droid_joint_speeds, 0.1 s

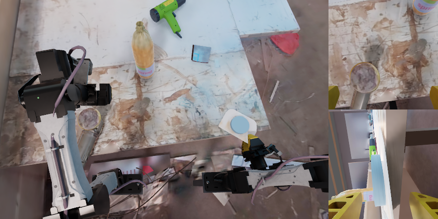R joints -85 123 25 -29 -81 -36, 177 -344 6, 98 18 -11, -11 1 -99, 48. L joints 12 76 97 -83 6 12, 273 273 301, 47 0 -88, -2 -100 -1, 94. Camera -5 49 868, 36 -2 -93, -2 -100 1

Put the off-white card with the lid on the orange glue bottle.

[0.00, -0.09, -0.10, 0.24, -0.03, 0.26, 0.51, 0.00, 0.00, 0.00, 0.00, 0.00, 0.00, 0.00]
